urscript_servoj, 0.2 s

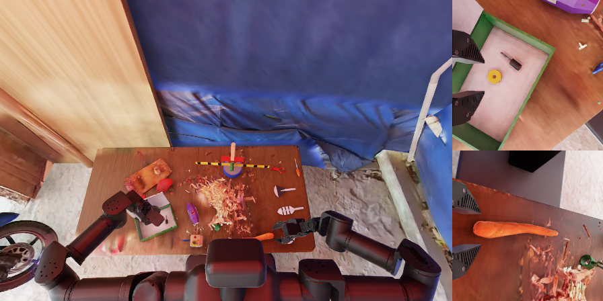R joints -41 -98 83 -136 -19 9 41, 204 -227 54, -8 49 -87, 99 16 0, 44. L joints 77 88 56 -119 -16 -8 -70, 293 387 66, 1 0 -100, -77 64 -1, 40. Camera 64 8 1268, 45 1 -90, -1 -100 -1
servoj([-0.7103, -1.7109, 1.4406, -2.3729, -0.3293, 0.1634, 0.7120]) # right
rq_move(150) # right
servoj([1.3392, 1.5306, 0.9776, -2.0772, -0.2840, -0.1428, -1.2233]) # left
rq_move(161) # left

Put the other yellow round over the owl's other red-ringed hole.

servoj([-0.7111, -1.7092, 1.4393, -2.3738, -0.3314, 0.1607, 0.7128]) # right
rq_move(148) # right
servoj([1.3397, 1.5326, 0.9769, -2.0783, -0.2836, -0.1425, -1.2230]) # left
rq_move(158) # left
